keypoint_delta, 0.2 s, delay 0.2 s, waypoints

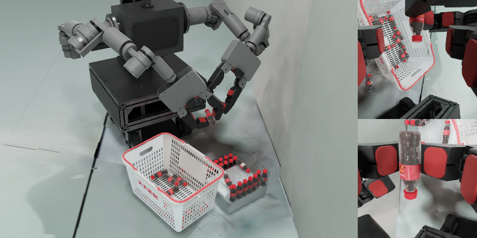R 144 945 1358, 57 81 15, -79 59 -16, 3. L 161 892 1430, -54 65 -54, -70 -70 -14, 106. Camera 1317, 0 56 83, 100 0 0

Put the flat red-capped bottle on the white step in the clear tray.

R504497502496503499503498500 L500504483495509518488503518
